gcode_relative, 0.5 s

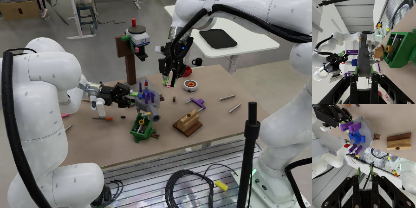R 308 -30 283, -48 36 -80, 9 -89 -45, 36. L 388 97 169, -48 -88 -1, 0 1 -100, 41. Camera -397 231 834, 72 -21 -66, -28 -96 0

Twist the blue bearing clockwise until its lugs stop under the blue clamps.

T1 G91 G1 X15.2 Y25.0 Z0.8 A-6.5 B-13.1 C14.6 S36.9
T2 G91 G1 X0.0 Y0.0 Z0.0 A0.0 B0.0 C0.0 S1.3
